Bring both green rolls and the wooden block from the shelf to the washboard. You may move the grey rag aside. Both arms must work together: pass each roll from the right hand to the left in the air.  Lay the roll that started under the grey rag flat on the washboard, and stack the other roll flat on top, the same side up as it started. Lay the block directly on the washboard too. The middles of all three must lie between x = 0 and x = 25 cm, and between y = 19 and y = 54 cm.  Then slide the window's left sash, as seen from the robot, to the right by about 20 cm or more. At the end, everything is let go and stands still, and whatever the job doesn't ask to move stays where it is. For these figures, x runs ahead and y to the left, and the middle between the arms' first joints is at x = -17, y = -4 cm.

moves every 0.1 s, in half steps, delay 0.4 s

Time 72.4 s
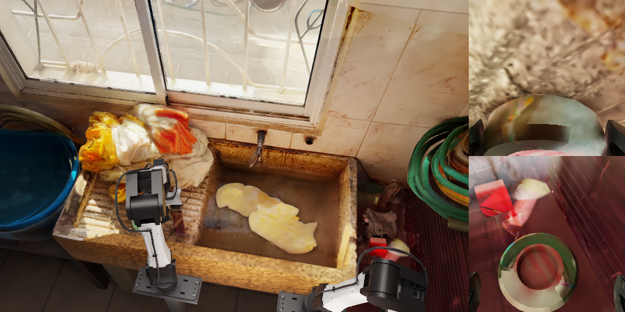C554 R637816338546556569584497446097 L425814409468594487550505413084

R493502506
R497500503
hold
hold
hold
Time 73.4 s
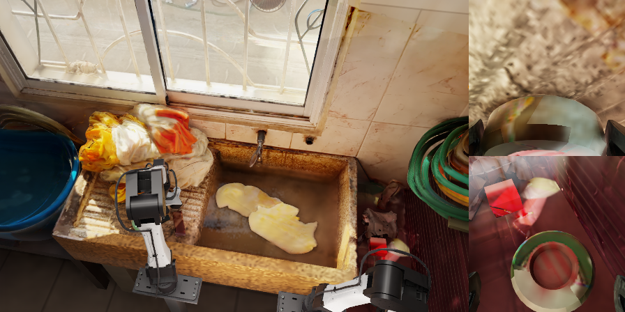C554 R635818340542556571585503447097 L425814409468594487550505413084

R507544511501504506500 L519464534516502498500
R508548516502504508500 L526458539517502496500
R509548518501504510500 L533456531515500494500
R513542519500504506500 L538442530515500494500
R513538517497504503500 L544430526515500492500
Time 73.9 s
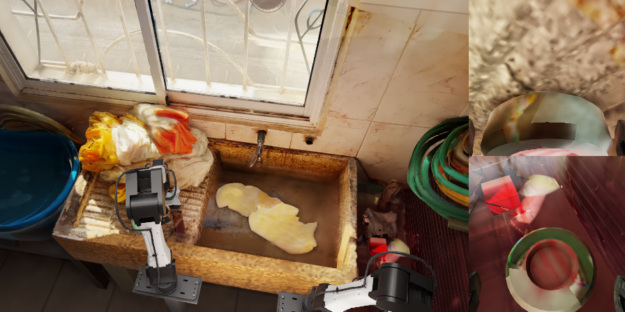C554 R636823341542556571585503447097 L423814410466593487550506414098

R511526510497504503488 L543418522515502492500
R509516504497504503488 L539412517515502492500
R506508500496504501474 L536422512515502492500
R504508499497504503476 L536436512513500493500
R502508500497504503477 L520478499503500495500
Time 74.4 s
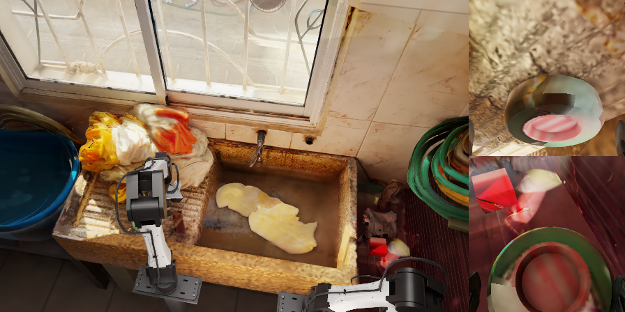C554 R639830345542555572586503448092 L426804412465593488550507414098

R501508498497504503477 L505516486495500497500
R501508498 L504520484
R501508498 L510520483495500495500
R501508498 L511512485495500495500
R500508498 L509510487
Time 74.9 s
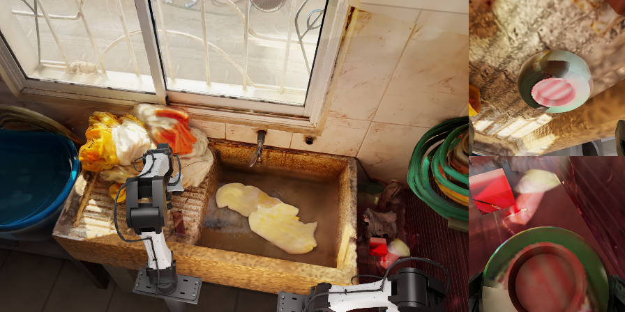C554 R639831345542554572585503448089 L428796413465593489550508414098

R499508496 L510508489
R497508497 L510508489
R497508497 L510508489
R497506497 L510506491
R498506499 L508502498
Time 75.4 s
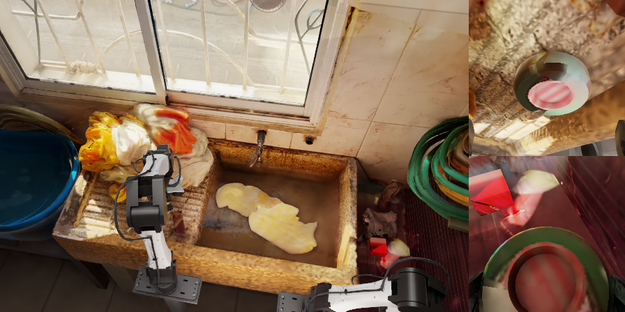C554 R640831345543554572585503447089 L428797412465593487550507414098

R498506499 L506500500
R498506499 L504498501
R498506499
R497506497
R498506499
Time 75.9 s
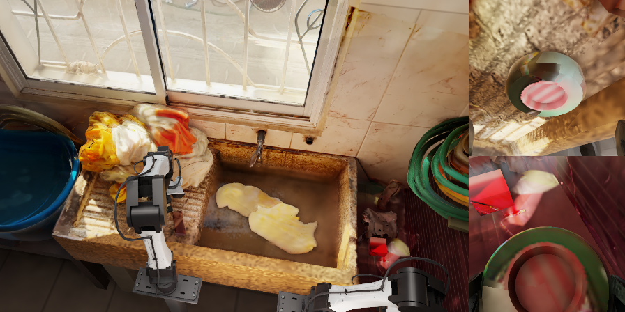C554 R640831345543554572585503447089 L428798411466593486550505414098

R498506499
R500486498498500499490
R501464498497500495490
R499430502496498491490 L516490513508494498500
R496398509497494486490 L531482523513488493500
R491366523500490485490 L555468531518468489500
R486354533503486487490 L575454537522448488500
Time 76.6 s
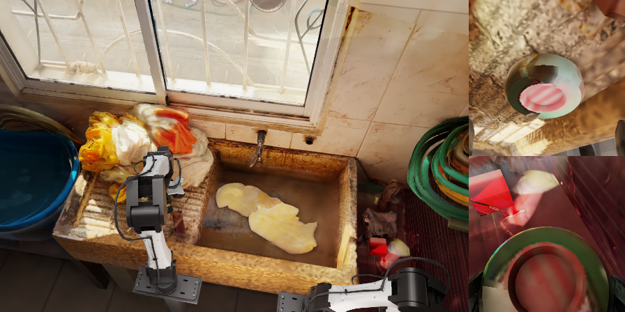C554 R640830345542556571585503447089 L428798411467593486550505414098

R463362551504486491490 L603442540523428486500
R448374563504484493490 L623436537521412484500
R425398581506486499490 L631438535518404483500
R410416593505486503490 L632442531515402484500
R399434600503488505490 L622450525511400487500
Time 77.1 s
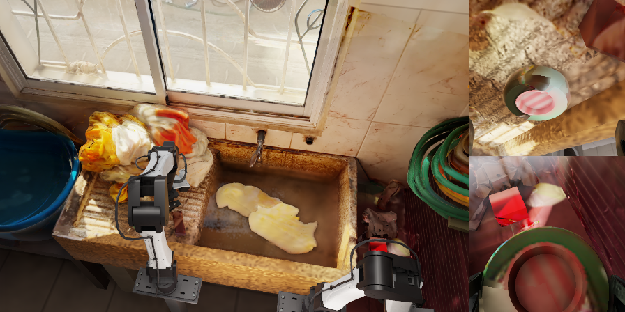C554 R635810349538560570587503450089 L438792413474596487565507424098

R397442600502490508490 L617458522507400488500
R393456597503492505490 L606466519504400491500
R390470594503494505490 L601472518500400494500
R389466600507494502490 L597474517499402494500
R395452609510494499490 L597476517499402496500
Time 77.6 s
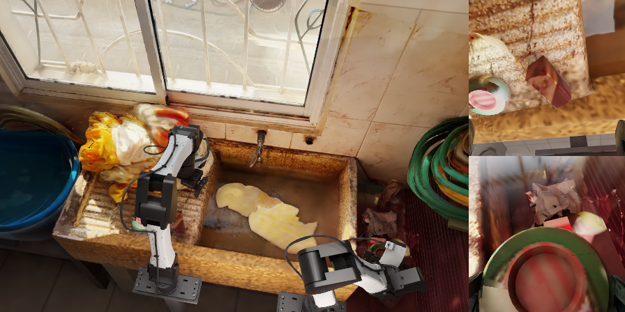C554 R617794369527563573593501464089 L462779418490598486595505469098

R385456609510492499490 L596476519501406496500
R378466607507490502490 L594478522501408496500
R371470601509486504490 L570492509500428498500
R366466598511482503490 L548508494496446501500
R355490561511476503490 L525528492495466503500
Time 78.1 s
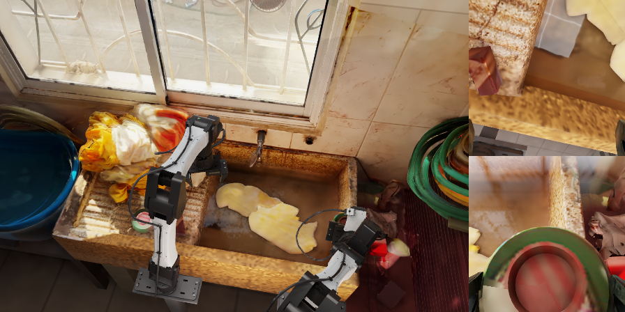C554 R588789394513562577599499484089 L481772421503599486597500525098

R347512530509468504490 L512546491493480504500
R336504521516464506490 L504542493493490504500
R328496521520460507490 L505530495497494503500
R324498514520456507490 L506518499
R323504510517454504490 L503512495
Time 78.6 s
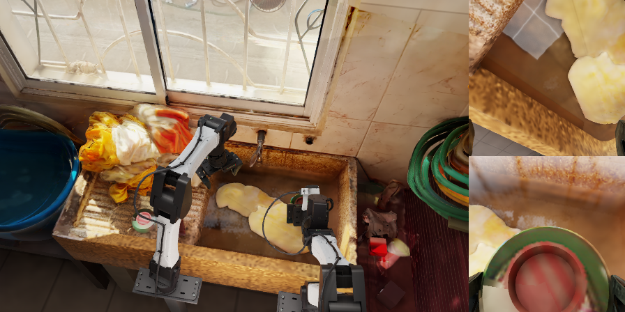C554 R557790410495561579600500506089 L490773422508599489585499553098

R326500507518454506490 L503508497
R325488511521454509490 L503506497
R368478509519462510490 L505506497
R406480503516470506490 L505506497
R452474506512486505490 L503506497
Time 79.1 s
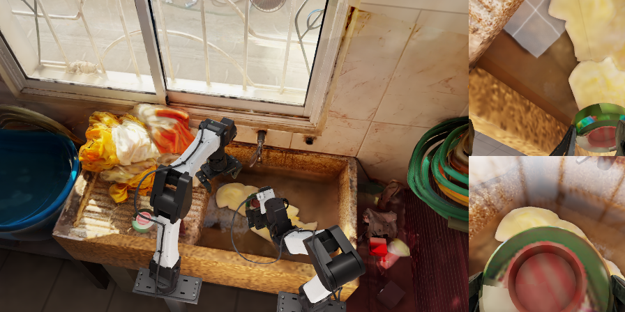C554 R515795412463552577590500543089 L490777422508599487583501556098

R476470510510494506490 L502504500
R487466514508498508490
R489466513508498508490
R489466513508498508490
R489466513508498508490
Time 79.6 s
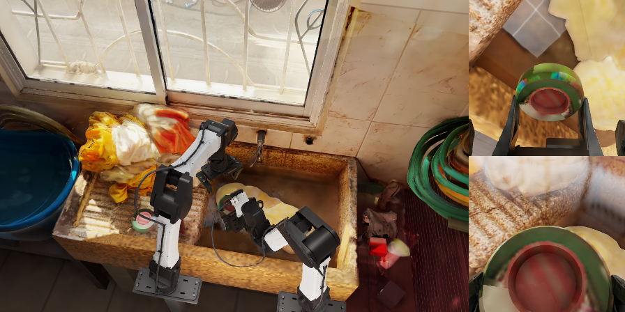C554 R499797412451547573583500555089 L490777421508599487583501556098

R489466513508498506490
R488466511508498506490
R490470511508498506490
R493476506505498505490
R495482503505498503490
R499484502
R500486500
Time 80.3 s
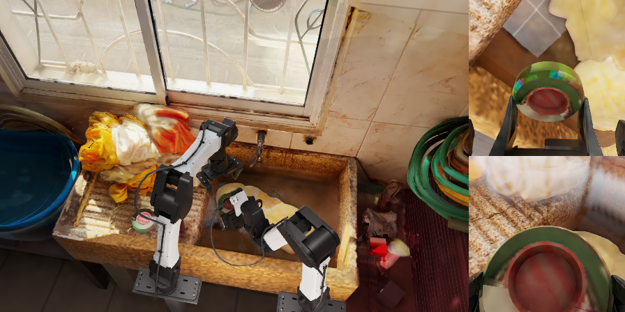C554 R498796413451545574583500555089 L491778421507599487583501556098

R500490500
R500496500
hold
hold
L501508496498500500500
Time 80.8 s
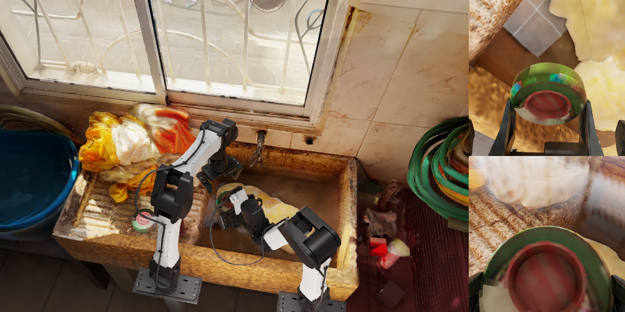C554 R497793414450543575583500555089 L491778421507599487583501556098

L500518494
L501540489
L502558483494500501500
L503564479494498501500
L505566480
L505558478
L505550478
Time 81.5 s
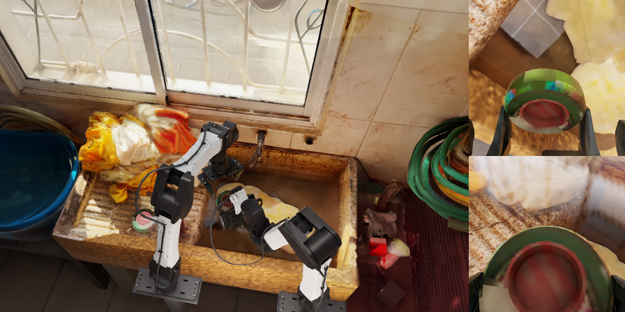C554 R497793414450543575583500556089 L491782421508599487583501556098

L504530484496500501500
L504516491498500500500
L500506494
L499504494
L498504492
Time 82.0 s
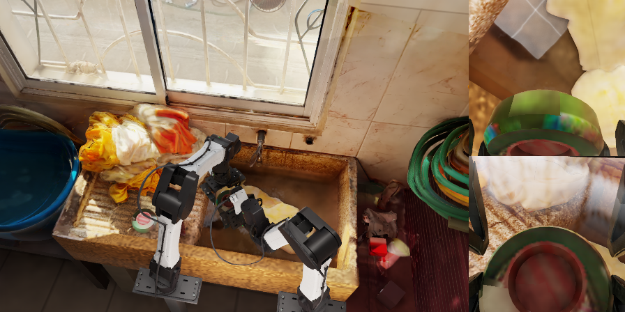C554 R497793414450543575583500556089 L493793419507599487583501556098

L498504492
L498504492
L496504493
L499504494
hold
hold
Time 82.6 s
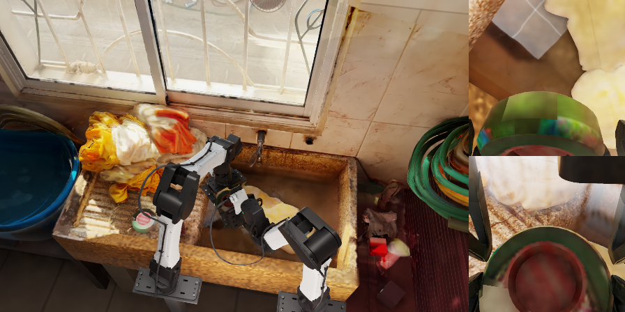C554 R497793414450543575583500556089 L494794419507599487583501556098

hold
L500496500501500498468
L500496500501500498469
L500496500502500500481
L500496500502500500481
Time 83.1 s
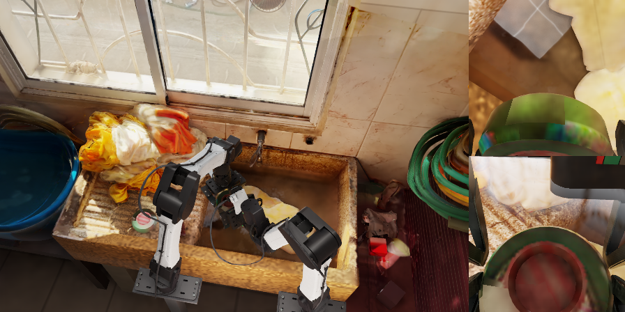C554 R497793414450543575583500556089 L493795418507599486583502556098

L500496500502500500481
L500496500
L500496500
hold
hold
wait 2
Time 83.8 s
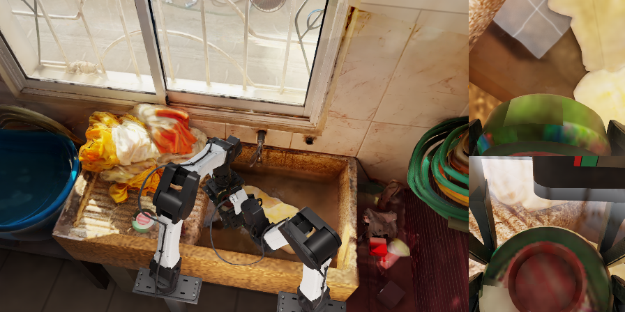C554 R497793414450543575583500556089 L493795418507599487583502556086

hold
hold
hold
R500502500498500500506
R502502500
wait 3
R507502488498500500514
R515504478498500500509
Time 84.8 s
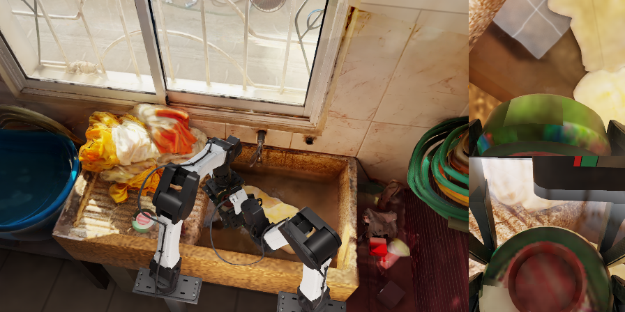C554 R497793414450543575583499556090 L493795418507599487583502556086

R540510463498504499506 L489502513499502502490
R561522454495508497500 L476508527498502507490
R576510450493514498500 L464506538497514505490
R588496455491520498500 L456504546499526504490
R599464477489530497500 L437502535495548505490
R605444500484538496500 L425498521494568508490
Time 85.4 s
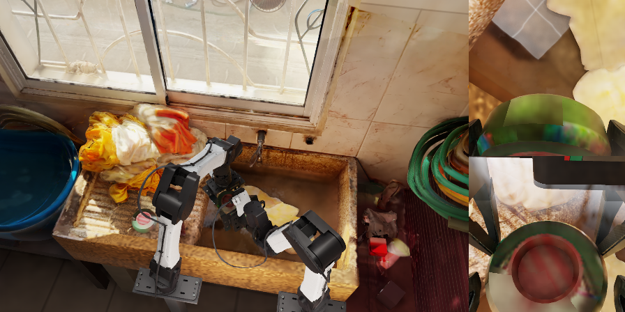C554 R501792409449542575583501556097 L493794418507599487583502555086

R611446507482542492500 L413490506492584508490
R606448512481542490500 L406482495492592508490
R592482504478534487500 L405482491490596509490
R577512495476526486500 L403478491487598507490
R535510499487512491500 L402480488486598510490
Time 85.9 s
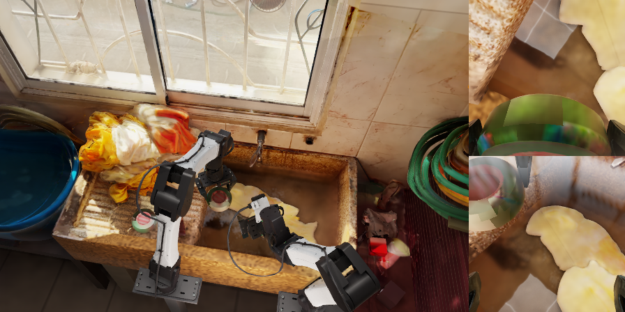C554 R520787402465555576592503540097 L483791420501598482595505531086

R498492507499500496500 L400484486484598510490
R488484509 L398490487484596510490
R494490508 L396492489484594510490
R495496505 L385508484484586510490
R497496505 L375522480484580508490
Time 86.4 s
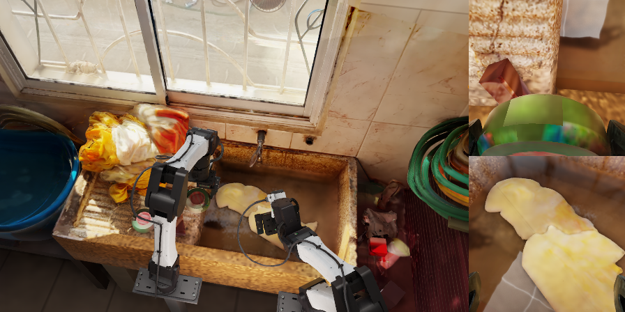C554 R533786400480567572597501526097 L467787416486596477596508474086

R497498505 L365536472482572509490
R497496505 L360542467480568509490
R497498505 L369546471483560506490
R499500504 L380546473484554504490
R502504501 L413534483491540504490
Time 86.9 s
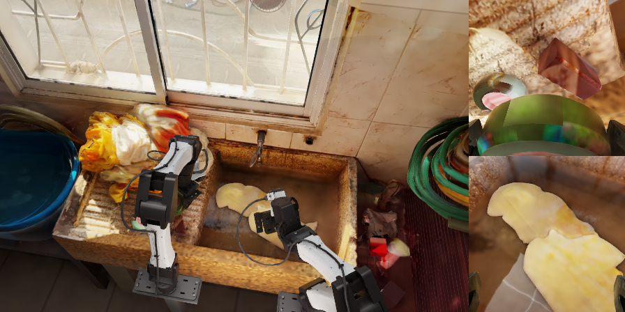C554 R532785401479566572596502526097 L446790412473595481573507432086

L440524490495526503490
L467512498495516503490
L477506498495510503490
L483504496495506505490
L483504496495502505490
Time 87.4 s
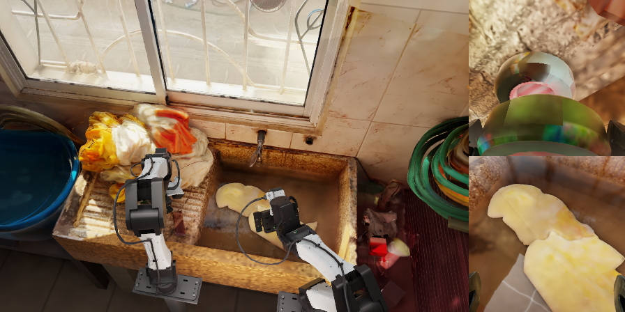C554 R532785401480566572596501526097 L428799408469594487553506416086

L483502496497500505490
L483502498
L485502498
L491502498
L495502497
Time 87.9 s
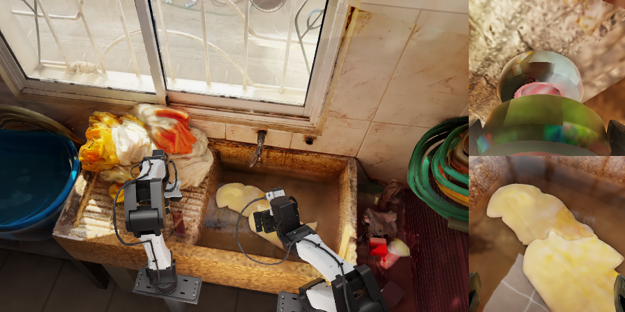C554 R532785401480566572596500526097 L426800408469594488550505413086

L498504499
hold
hold
hold
hold
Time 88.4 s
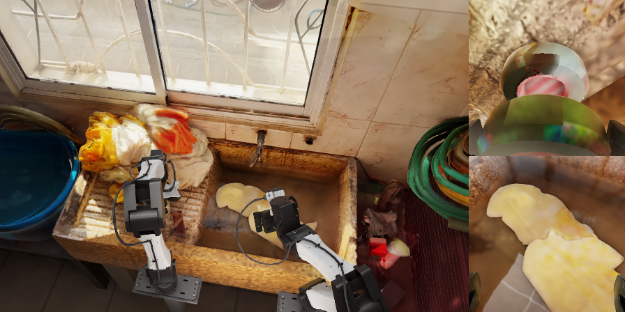C554 R532785401480566572596500527097 L425799408467594487550506413086

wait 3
L500520494494500500490
L499534490487500499490
L499544488489500499490
L497544495
L496532499498500500505
L498524500
L505506511504502499514
L510492524508502500513
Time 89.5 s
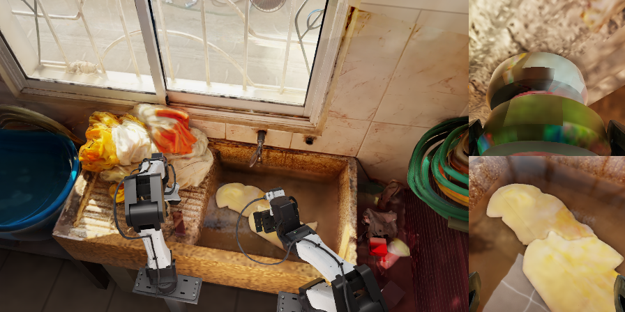C554 R532785401480566572596500527097 L424805407467593483550502413086

L518480524510502498508
L521470528511500495500
L529448534514500497500
L534430537516498496500
L535414534516498496500
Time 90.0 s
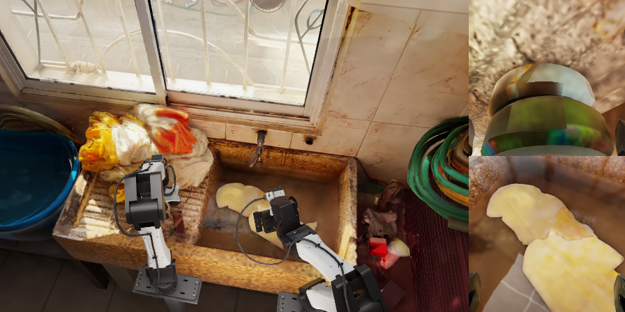C554 R532785401480566572596500527097 L424808408467593485550504413098

L532406529516498496500
L529418524515500494500
L528432522513500495500
L513464509510498498500
L498490500506498500500
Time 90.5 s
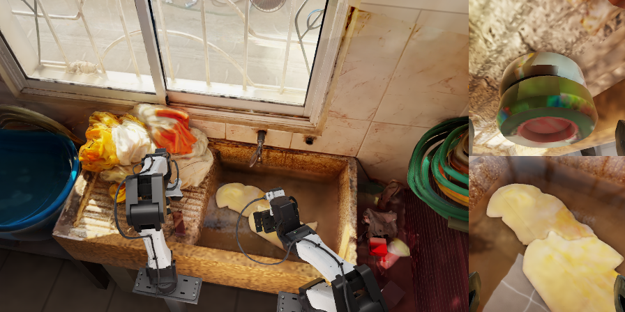C554 R532785401480566572596500527097 L427797410466593484549502413098

L498494499506498500500
L501494498
L502490501506500499500
L502488501506498499500
L502488501506498499500
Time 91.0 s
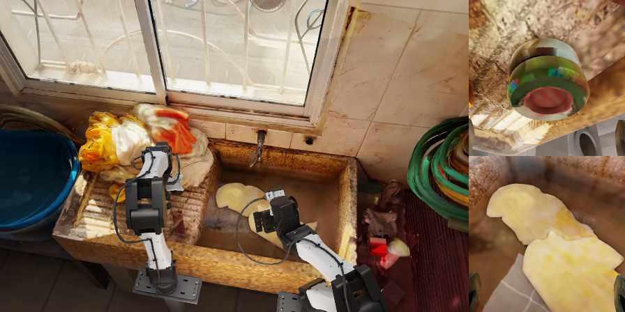C554 R532785401480566572596500527097 L428793410466593484549503413098

L502490501506498499500
L503490503506500499500
L502494501
hold
hold
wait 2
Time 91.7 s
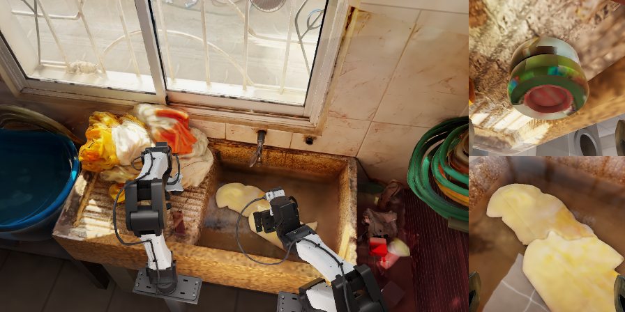C554 R532785401480566572596500527097 L428791410466593486549505413098

L508486508507490488500
L515470517514480480500
L518432529524462465500
L520400540534450456500
L515382544539440451500
L515380542541438450500
L506396548546436453487
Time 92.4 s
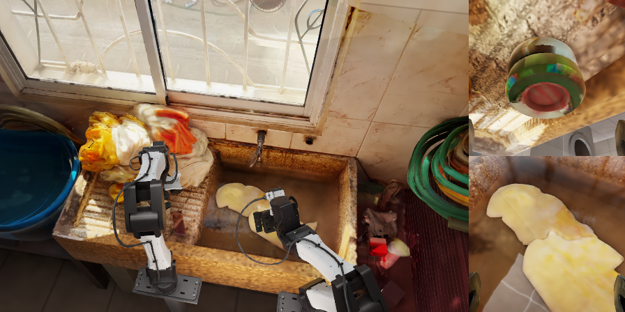C554 R532785401480566572596500527097 L428788410474596486557503418098

L499406554551436458487
L492416558557436465478
L486420566561436470484
L480422569563436472477
L477428564561434470483
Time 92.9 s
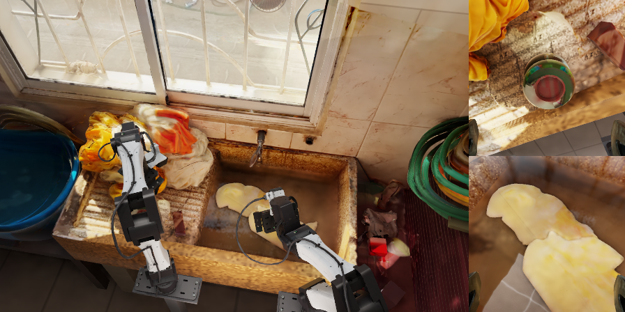C554 R532785401480566572596500527097 L426768416499600505584503445089

L476440562559436471479
L476452560555436474486
L489466579553446480489
L499474595551452489495
L519484617549460498500
